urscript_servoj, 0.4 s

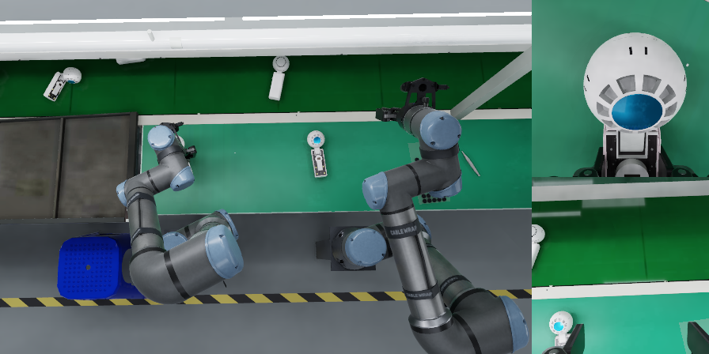R joints -72 -54 -112 -78 81 17, 377 -372 411, 47 -2 -88, -3 -100 1, 88. L joints -64 -77 -144 -49 90 5, 327 315 48, 0 0 -100, 34 -94 0, 45. Camera -17 6 1494, 19 0 -98, -2 -100 0
servoj([-1.2633, -0.9463, -1.9502, -1.3538, 1.4091, 0.2916]) # right
rq_move(0) # right
servoj([-1.1240, -1.3506, -2.5197, -0.8485, 1.5734, 0.0943]) # left
rq_move(125) # left

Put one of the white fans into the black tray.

servoj([-1.1240, -1.2985, -2.4836, -0.9326, 1.5717, 0.0946]) # left
rq_move(243) # left
